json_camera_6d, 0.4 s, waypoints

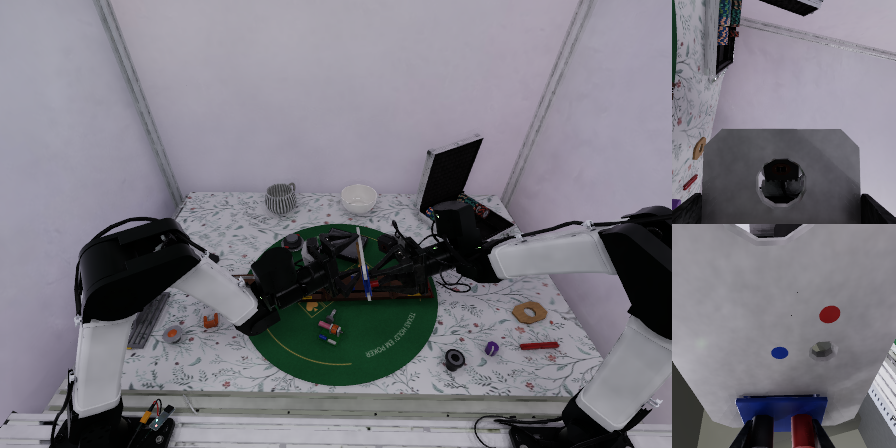R 79 105 602, -95 29 -14, 18 84 50, 33. L 44 66 680, 85 -40 34, -19 -84 -51, 89. Camera 655, 0 -76 -65
{"right": {"position": [0.079, 0.105, 0.602], "rotation": [-0.269, -0.448, 0.852, 0.185, 0.844, 0.503], "gripper": 0.033}, "left": {"position": [0.044, 0.066, 0.680], "rotation": [-0.490, -0.369, 0.790, -0.188, -0.840, -0.509], "gripper": 0.089}}

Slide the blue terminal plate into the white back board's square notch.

{"right": {"position": [0.079, 0.100, 0.609], "rotation": [-0.262, -0.457, 0.850, 0.182, 0.841, 0.509], "gripper": 0.022}, "left": {"position": [0.045, 0.066, 0.679], "rotation": [-0.486, -0.370, 0.792, -0.189, -0.840, -0.508], "gripper": 0.077}}
